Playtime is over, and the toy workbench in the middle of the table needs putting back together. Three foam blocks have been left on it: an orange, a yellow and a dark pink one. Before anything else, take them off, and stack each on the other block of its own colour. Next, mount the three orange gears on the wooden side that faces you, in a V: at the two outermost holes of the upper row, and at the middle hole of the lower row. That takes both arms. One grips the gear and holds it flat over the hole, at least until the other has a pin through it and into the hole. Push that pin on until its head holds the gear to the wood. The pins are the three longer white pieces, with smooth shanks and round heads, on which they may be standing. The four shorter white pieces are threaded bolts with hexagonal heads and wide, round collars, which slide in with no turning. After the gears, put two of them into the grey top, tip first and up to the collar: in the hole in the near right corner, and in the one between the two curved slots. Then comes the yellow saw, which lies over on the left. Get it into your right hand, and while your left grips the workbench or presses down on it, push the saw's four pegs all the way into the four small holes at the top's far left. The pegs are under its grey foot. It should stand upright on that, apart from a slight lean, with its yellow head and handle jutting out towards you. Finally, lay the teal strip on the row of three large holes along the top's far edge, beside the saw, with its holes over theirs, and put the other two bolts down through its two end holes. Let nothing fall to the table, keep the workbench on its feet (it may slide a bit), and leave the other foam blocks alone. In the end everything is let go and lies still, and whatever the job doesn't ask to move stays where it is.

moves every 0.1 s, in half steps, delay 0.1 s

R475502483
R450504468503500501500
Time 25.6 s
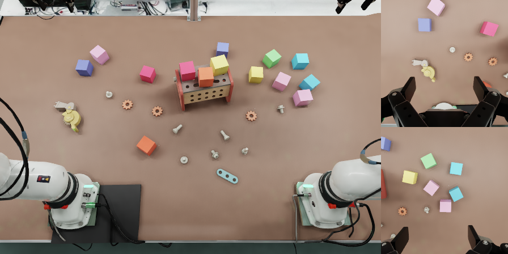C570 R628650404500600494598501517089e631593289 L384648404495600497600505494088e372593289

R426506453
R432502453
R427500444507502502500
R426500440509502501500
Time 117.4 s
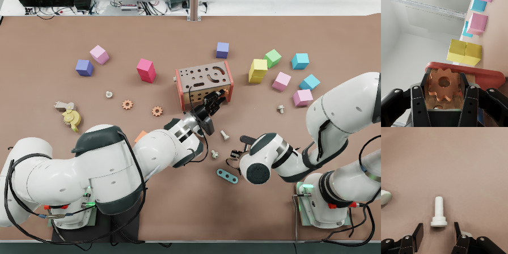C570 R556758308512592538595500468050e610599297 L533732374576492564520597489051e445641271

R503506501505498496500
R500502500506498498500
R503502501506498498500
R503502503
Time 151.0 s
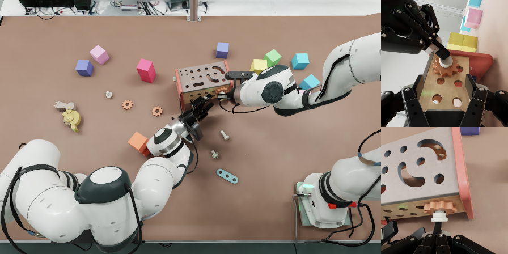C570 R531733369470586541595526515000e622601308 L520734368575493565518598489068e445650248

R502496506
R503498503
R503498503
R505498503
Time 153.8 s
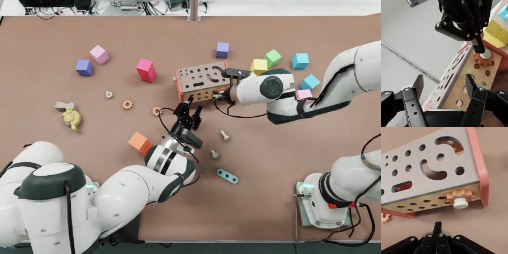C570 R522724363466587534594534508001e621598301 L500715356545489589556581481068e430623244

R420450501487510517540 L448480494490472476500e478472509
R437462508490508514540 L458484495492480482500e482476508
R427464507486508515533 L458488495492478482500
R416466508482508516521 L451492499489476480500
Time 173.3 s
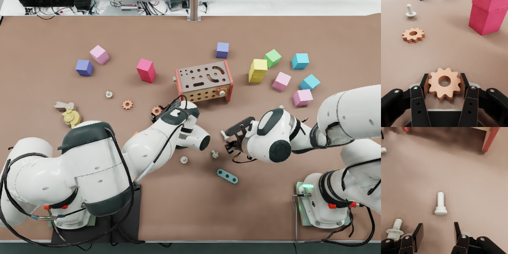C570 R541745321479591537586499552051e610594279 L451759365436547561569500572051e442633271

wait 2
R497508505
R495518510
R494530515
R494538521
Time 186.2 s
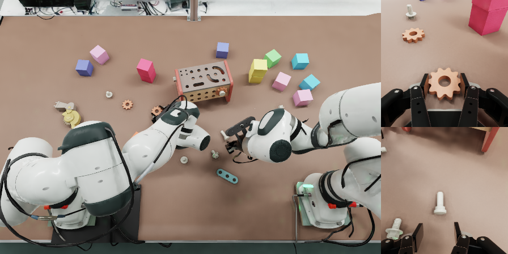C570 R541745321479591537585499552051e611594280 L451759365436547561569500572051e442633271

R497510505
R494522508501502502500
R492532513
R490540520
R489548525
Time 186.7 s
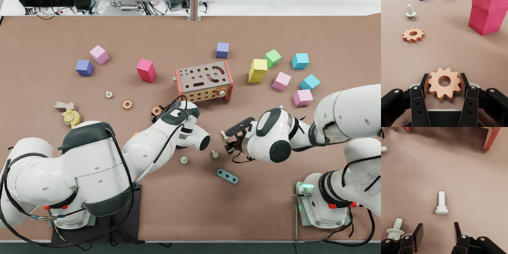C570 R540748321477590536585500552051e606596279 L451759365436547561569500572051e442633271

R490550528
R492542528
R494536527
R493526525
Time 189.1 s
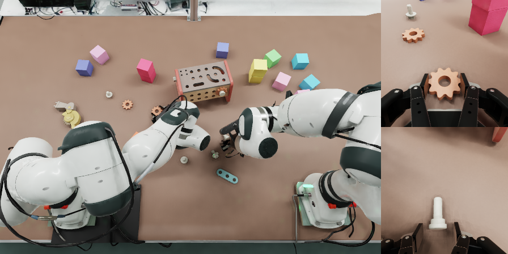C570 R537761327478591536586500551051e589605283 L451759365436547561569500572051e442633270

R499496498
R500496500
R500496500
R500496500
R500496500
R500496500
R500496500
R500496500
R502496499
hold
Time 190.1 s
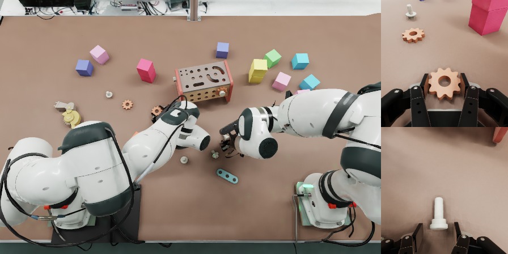C570 R537760327478591536586500551051e589605283 L451759365436547561569500572051e442633270

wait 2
R504500499
R504500499
R504500499499500498460
R504500499499500498460
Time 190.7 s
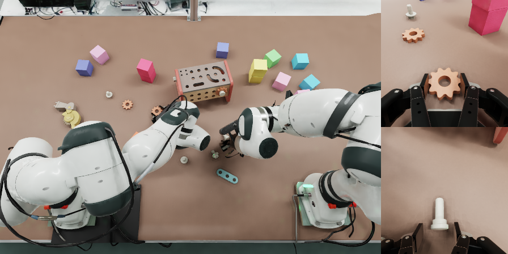C570 R537760327478591536586501551049e589604283 L451759365436547561569500572051e442633270

R504500499499500498460
R502500499500500500468
R501500497500500500475
R499500498500498500475
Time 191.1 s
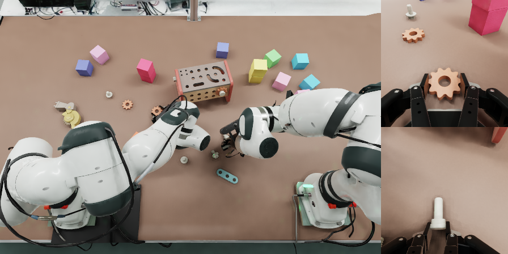C570 R538760327478591536586500551025e589604283 L451759365436547561569500572051e442633270

R497500499500498500475
hold
hold
hold
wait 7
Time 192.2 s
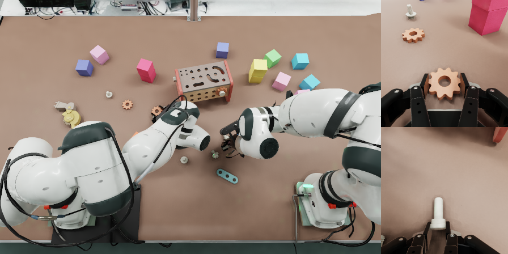C570 R537760327478591536586500552025e590604283 L451759365436547561569500572051e442633270

hold
R499482503
R499466503
R499450503
R503440497500504500490
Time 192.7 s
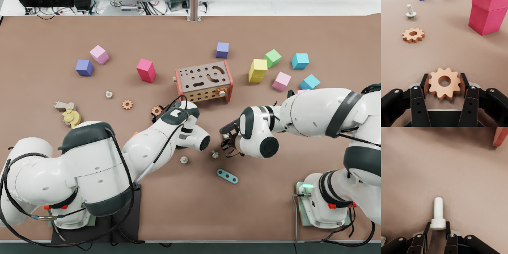C570 R536757328478590536585500553025e592603282 L451759365436547561569500572051e442633270

R504414501504504507490
R504390505509504514490
R499368517516506522490
R496354527517508528490
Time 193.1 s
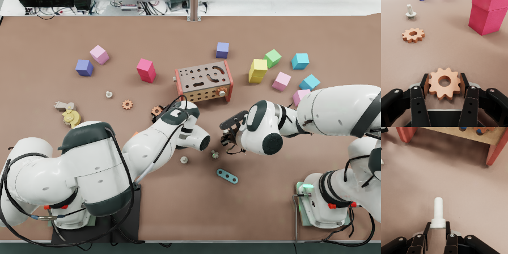C570 R535746331475588540585500553025e602598280 L451759365436547561569500572051e442633270

R493348530517510532490
R489350531516510535490
R489354531512510536490
R490358535512508538490
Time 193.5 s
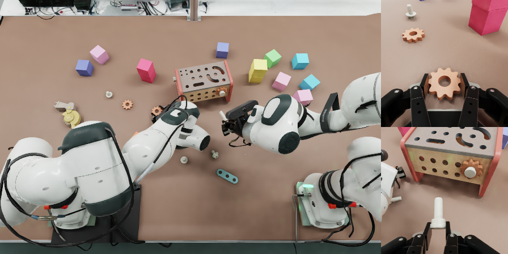C570 R531721338461576552586510550025e632593285 L451759365436547561569500572051e442633270

R493360542510510539490e666528532
R493360544509512541490e653538530
R494370546504516545490
R496382546499516549490
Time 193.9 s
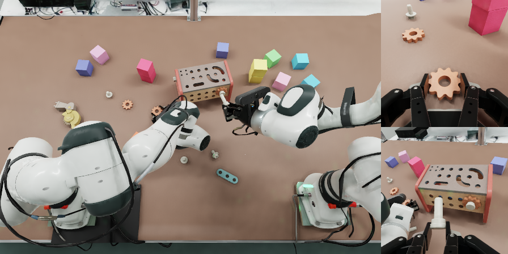C570 R528698347450563559585524547025e653596288 L451759365436547561569500572051e442633270

R495422548489520550490
R494458552482522548490
R483516545475522540490e511532579
R470558537471520533490e483536604
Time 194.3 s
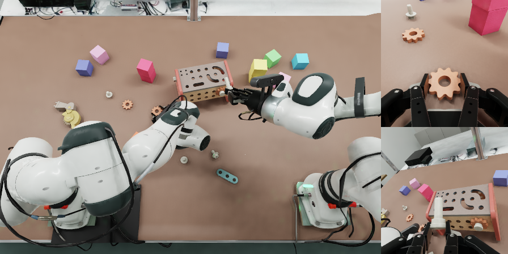C570 R530688355442553562581546538025e664601294 L451759365436547561569500572051e442633270

R461574523473516526490
R457578510476512518490
R461574502478508511490e479552604
R465572501482508508490e489562602
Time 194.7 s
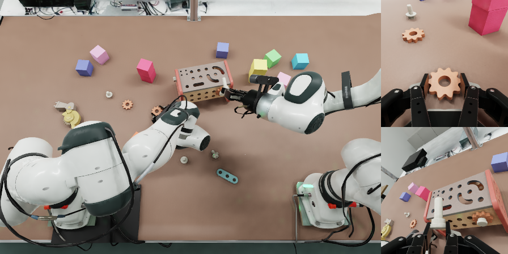C570 R527698358441554560578556527025e663606306 L451759365436547561569500572051e442633270

R466572500482506508490
R468582492480504509490
R469590489479504507490e499598608
R468596487480506504490e495608607
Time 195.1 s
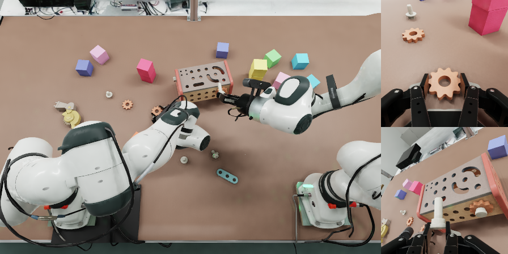C570 R524709359441557557578559521025e662614318 L451759365436547561569500572051e442633270

R470572486484504503490
R468576479484502501490
R469580481485500501490e493606576
R472586484489500497490e488608573
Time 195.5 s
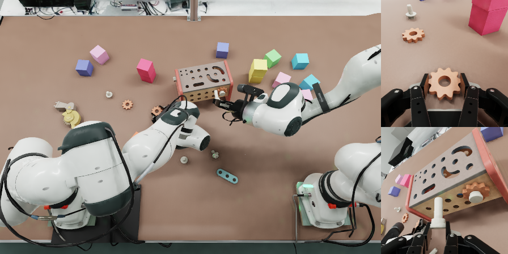C570 R521721357442561554577562513025e661626330 L451759365436547561569500572051e442633270

R474574483491500497490
R472568480491498497490
R475560483491498497490e489584544
R479554486492498496490e488574535
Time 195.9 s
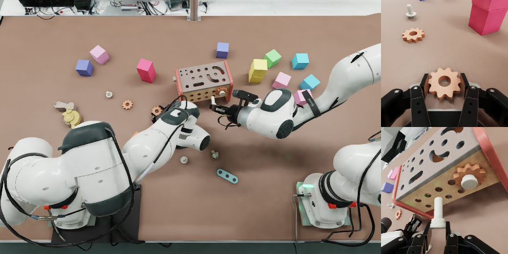C570 R518730355442563552577563509025e661638338 L451759365436547561569500572051e442633270

R482548489494498496490
R483544487496498495490
R486538488
R486534490e487540517
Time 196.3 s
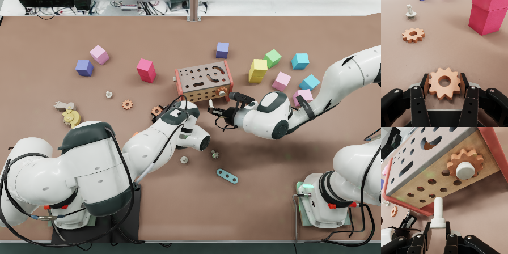C570 R516737354443566549578563507025e660647342 L451759365436547561569500572051e442633270

R488530489499498496490e488538516
R488530489
R490532489
R491528490
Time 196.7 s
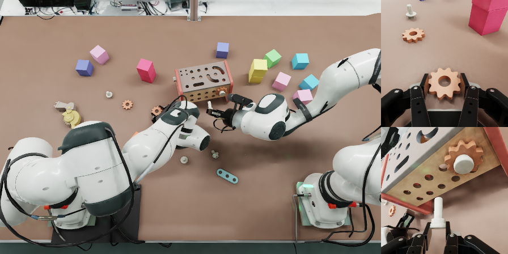C570 R515739354443566549578563506025e660651343 L451759365436547561569500572051e442633270

R492522490500498494490
R492516490500498494490e488512508
R495514491500496494490e487508506
R495514491501496496490
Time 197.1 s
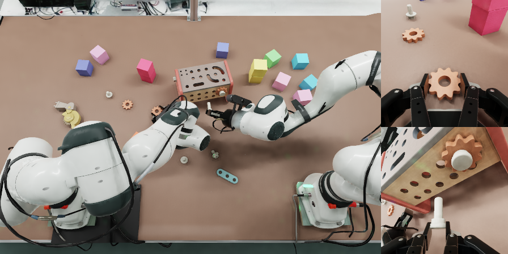C570 R515740354443566549578563506025e660654344 L451759365436547561569500572051e442633270

R497512490
R497512490
R498510494
R499506496
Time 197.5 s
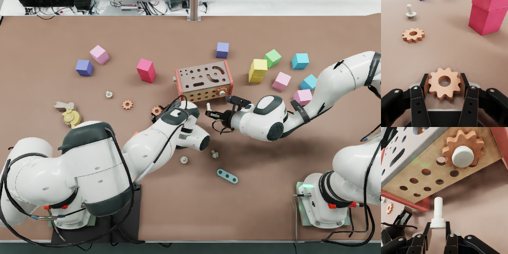C570 R514742353443567548578562507025e659655344 L451759365436547561569500572051e442633270

hold
hold
hold
hold
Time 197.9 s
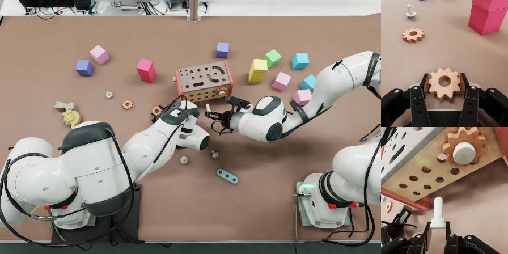C570 R514742352444567548579561507025e659655344 L451759365436547561569500572051e441633270

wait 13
R508486487497500499490 L499472498498502501490
R514474470497500497490 L499442496496504501490
R514466466 L499432496496504501490
R531448465489502493490 L494420483482514508490
R548436472480502490490e552450464 L487414473470522512490
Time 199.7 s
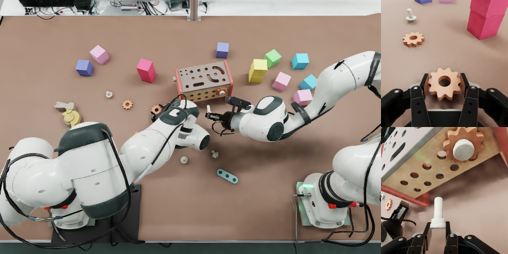C570 R515740349444570545580560505025e660654344 L451756365437547562570500572051e440631269

R562426484474504485490e565438454 L478422465461530517490
R570422494472502484490 L472430461457534518490
R571428498470502485490 L472442459457538516490
R568432501470504485490 L474450460457540516490
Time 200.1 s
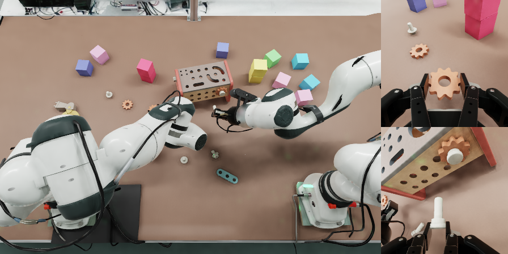C570 R523729346452582531585553492025e670650338 L448746360441552562579519559051e431618270

R563434500471504482490 L477454461459542515490
R554440499474504483490 L482456464463540514490
R543452503483504487490 L487460473470534510490
R533462506487504487490 L491462478475530508490
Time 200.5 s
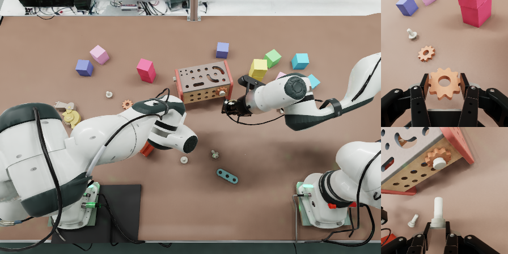C570 R531721345458589517588545483025e677646332 L445743355447559561585533542051e422609271

R528468508490504489490 L495464485479528507490
R524470509490504489490 L496466489483524506490
R519470515493504492490 L499468492485522505490
R514472518494504494490 L503470495487520504490
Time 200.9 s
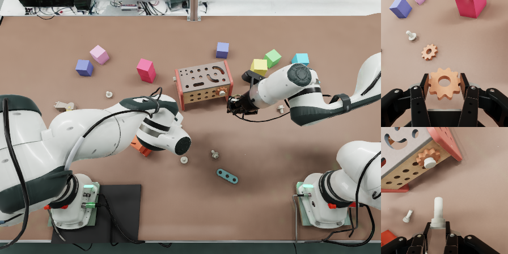C570 R536717344463592510590538479025e680644330 L443741352451563560587540529051e415604272

R512476517496502495490 L504470499490518503490
R506480517 L506468500487522506490
R501484516 L508466498485526507490
R499486515 L509464495482532508490
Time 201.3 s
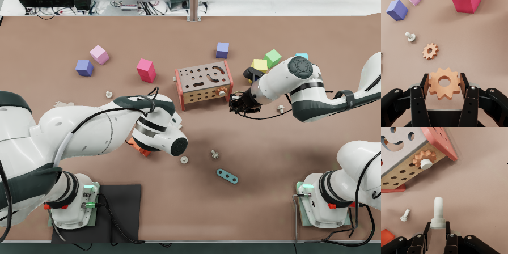C570 R538715344466594506591535477025e680643329 L442740350454565560587545518051e410601273

R499488515 L508466498485526505490
R499488515 L506468500490518501490
R499490515 L508470506496512499490
R499492511 L509474510497508499490
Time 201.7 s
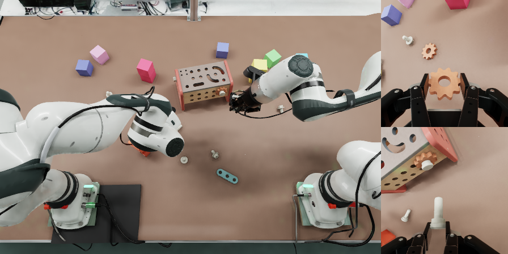C570 R538714345465594507591535477025e680643329 L442738349457568560587548508051e406599274

R500496506 L510476511500508500490
L510476511500506500490
L508478510
L505482509
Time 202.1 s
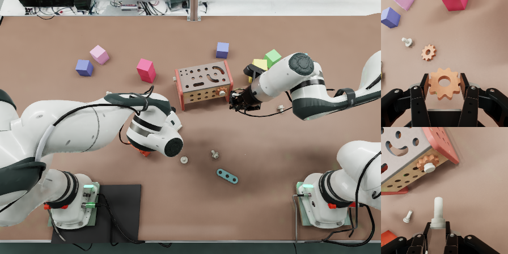C570 R538714346465594507591535477025e680643329 L443737349458568560587548506051e405599275

L500486506
L497492505
L495498504
L496502501
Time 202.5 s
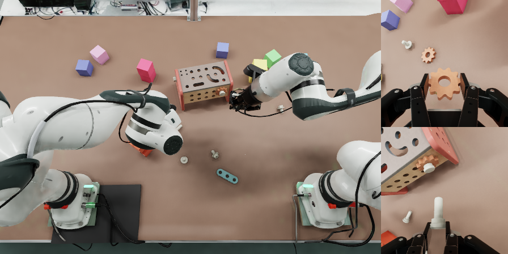C570 R538714346466594508591535477025e680642329 L444735350459568560588548505051e402598275

hold
L499504498
L501504497
L501504497
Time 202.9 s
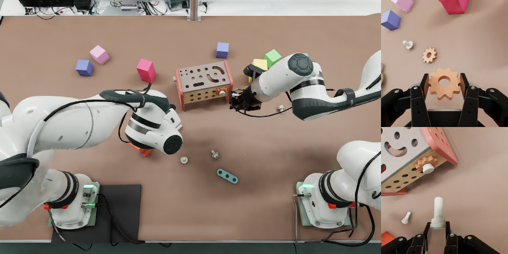C570 R538714346466594508591534477025e680642329 L443735350459568560588548506051e402598275

hold
hold
hold
hold
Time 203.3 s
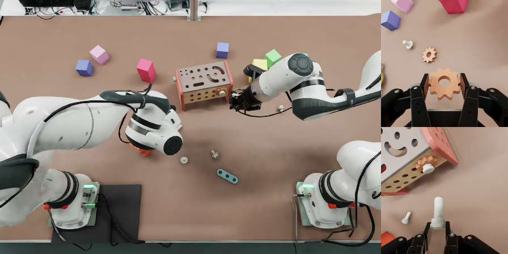C570 R538714346466594508591535477025e680642329 L443735350459568560587548505051e402598275

hold
hold
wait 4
L504500501
R499502498e500500500 L504500501
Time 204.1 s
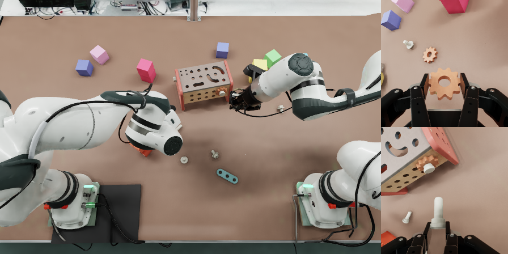C570 R538714346466594508591535477025e680642329 L443736350458568561587549505051e403598275

R500504494497498499490e500500500 L505498503
R499504485496496499490e498500501 L505498503
R501508477491492499490e498498501 L504498501
R500510468489488497490e496496501 L503500501
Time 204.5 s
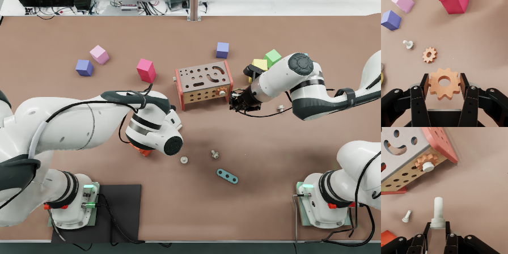C570 R538714345466594506591534477025e680642329 L443735350459568561587548506051e403598275

R502512460487484498490e496494501
R501514451484480497490e494492500
R501516445482478497490e492490501
R500516437480476498490e490488501
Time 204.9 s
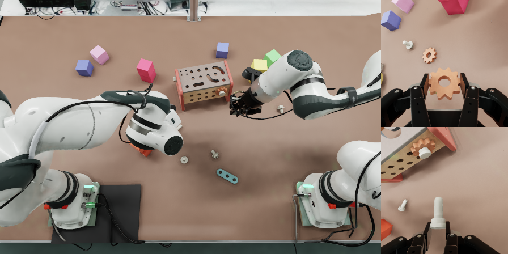C570 R538714339467594496593532480025e680642329 L443735350459568561587548506051e403598275

R499516431477474501490e488486502
R499514425475472502490e488486502
R497510421472470503490e488484502
R497506419470470505490e486484502
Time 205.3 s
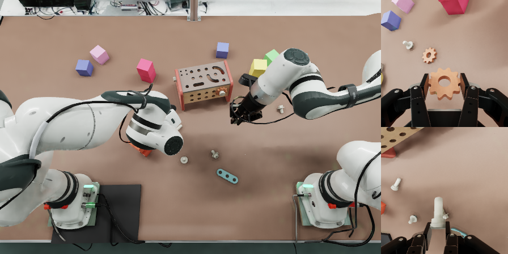C570 R538714329467592480594530487025e679640329 L443735350458568561587548506051e403598275

R496500417469468508490e486484502
R494496418468470512490e484482501
R492492416467470515490e484482501
R488486418466472519490e484482501
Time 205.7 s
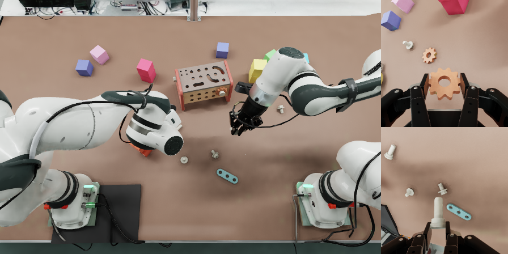C570 R538712317468585459594533495025e677638329 L443735350458568561587548506051e403598275

R487482420465474522490e484482501
R484476423466476524490e482482502
R481472428464478526490e482482502
R477470436466482530490e482482502
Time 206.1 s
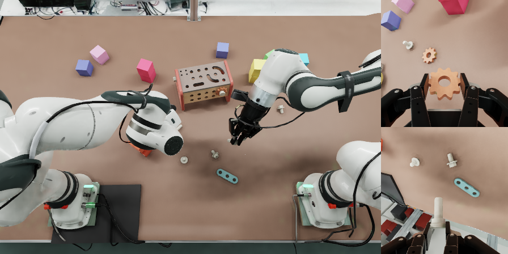C570 R535706304464569437590544497025e675635328 L443735350458568561587548506051e403598275

R473466444467486534490e482482502
R471466450467492536490e482482502
R469464457469496535490e482484502
R468464466470500537490e482484502
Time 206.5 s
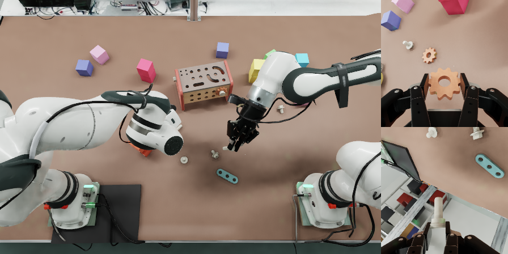C570 R531700298457550425582556491025e674633328 L443735350458568561587548506051e403598275

R465464476473504538490e482484502
R462466485475508540490e480484502
R460470494478514537490e480484502
R460474500482518535490e480484502
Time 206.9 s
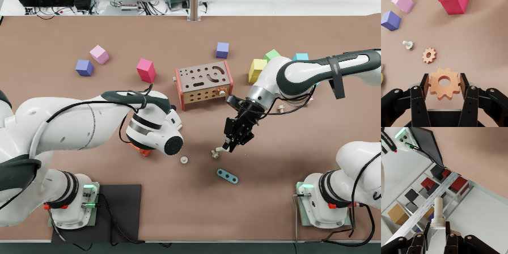C570 R524691297443526422567570474025e671630328 L443735350459568561587548506051e403598275

R463480508484522535490e482484502
R463486516487524532490e481486500
R466492524490528528490e481486500
R468496529494530527490e481486500
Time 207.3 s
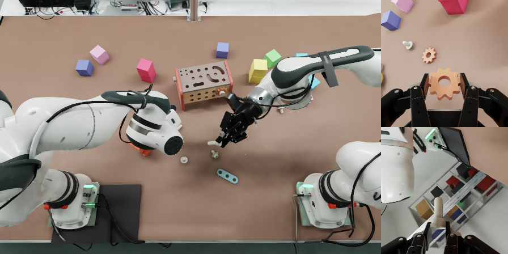C570 R517688302428509431550576458025e669627327 L443735350459568561587548506051e403598275

R469500533495532525490e481486500
R471508535498534520490e481486500
R474514538501536516490e481486500
R479520538502536512490e481486500
